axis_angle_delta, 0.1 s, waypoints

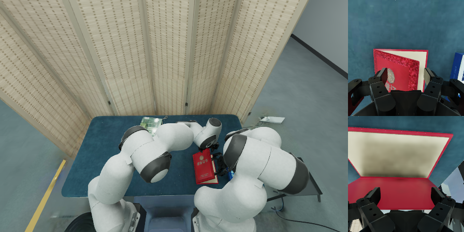R 294 -285 94, -10 67 -73, -99 -14 0, 85. L 401 -258 120, 0 -4 -100, 11 -99 4, 63. Camera -112 -48 1077, 65 3 -76, 6 -100 0

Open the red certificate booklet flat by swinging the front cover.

right position: 0.0 0.0 0.0; rotation: 0.87 0.08 0.49 0.1; gripper: 8.5
left position: -0.1 1.0 -0.3; rotation: -0.74 -0.19 -0.65 2.3; gripper: 4.9
